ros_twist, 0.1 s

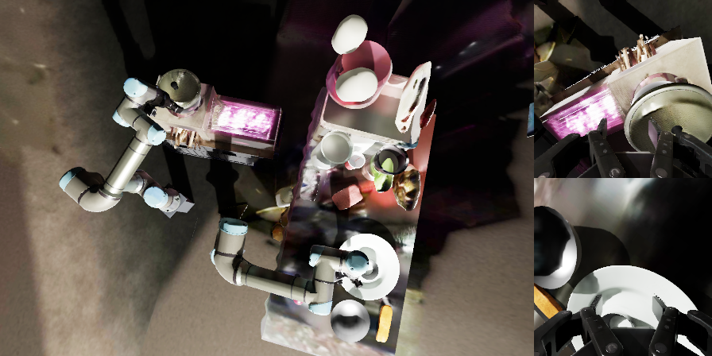R 362 -733 504, -8 -31 -95, 44 84 -31, 72. L 443 382 475, 28 -1 -96, 0 100 -1, 63. Camera 288 -337 1716, 13 11 -98, 64 -76 0

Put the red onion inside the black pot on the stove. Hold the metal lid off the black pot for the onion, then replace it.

right_twist: {linear: {x: -0.252, y: 0.076, z: 0.016}, angular: {x: 0.28, y: -0.24, z: -0.68}}
right_gripper: {position: 0.072}
left_twist: {linear: {x: 0.167, y: 0.204, z: 0.039}, angular: {x: 0.03, y: 0.51, z: 0.00}}
left_gripper: {position: 0.062}
